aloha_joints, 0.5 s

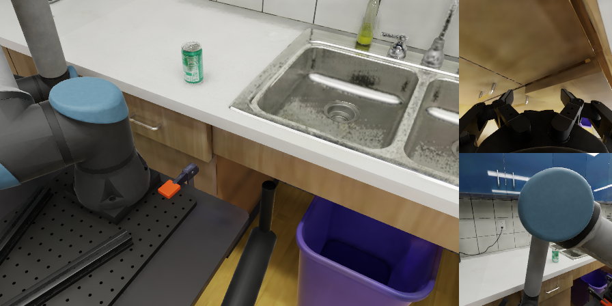R joints -118 -33 111 -159 -147 43, 301 422 -140, 70 -46 -55, 9 -70 71, 84. Camera -345 -482 586, 63 37 -68, 51 -86 0
[-2.051, -0.568, 1.940, -2.780, -2.557, 0.753, 0.99]

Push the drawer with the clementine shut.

[-2.016, -0.637, 1.916, -2.625, -2.550, 0.830, 0.99]
